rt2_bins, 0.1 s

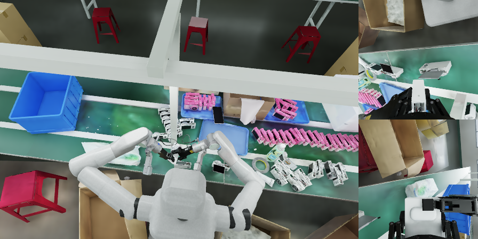R 327 73 243, -25 83 -49, 8 52 85, 60. L 302 90 251, -7 -52 -85, 24 82 -52, 22. Camera -126 20 1350, 55 4 -84, 9 -100 2

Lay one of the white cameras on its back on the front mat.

0 128 128 128 128 128 128 187 128 129 129 128 128 128 117
